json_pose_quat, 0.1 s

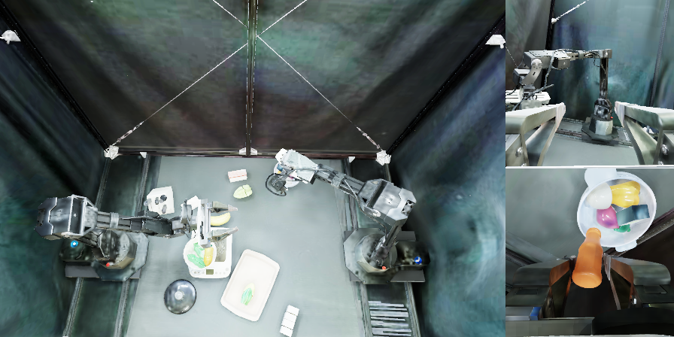R 299 -195 143, 26 -26 -93, 70 71 0, 28. L 58 39 281, 10 -96 25, -99 -7 14, 60. Camera -218 4 1217, 43 -2 -90, 1 -100 3
{"right": {"position": [0.299, -0.195, 0.143], "rotation": [0.171, 0.374, 0.909, -0.070], "gripper": 0.028}, "left": {"position": [0.058, 0.039, 0.281], "rotation": [0.571, 0.483, -0.376, 0.548], "gripper": 0.060}}

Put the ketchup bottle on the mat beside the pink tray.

{"right": {"position": [0.300, -0.193, 0.150], "rotation": [0.173, 0.375, 0.909, -0.062], "gripper": 0.018}}
